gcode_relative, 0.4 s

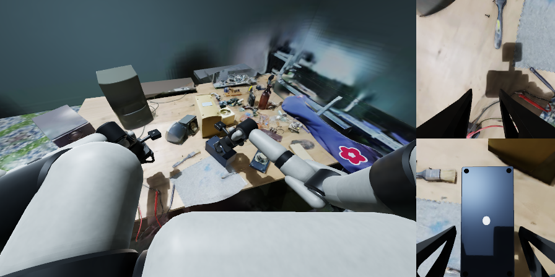R 563 -17 82, 37 30 -88, 64 -77 0, 89. L 462 323 121, 21 -23 -95, -74 -67 0, 39. Base. Camera 66 58 655, 70 0 -72, 0 -100 0

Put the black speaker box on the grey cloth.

T1 G91 G1 X4.0 Y2.4 Z-10.4 A-0.1 B0.0 C-0.1 S90.0
T2 G91 G1 X0.0 Y0.0 Z0.0 A0.0 B0.0 C0.0 S40.2
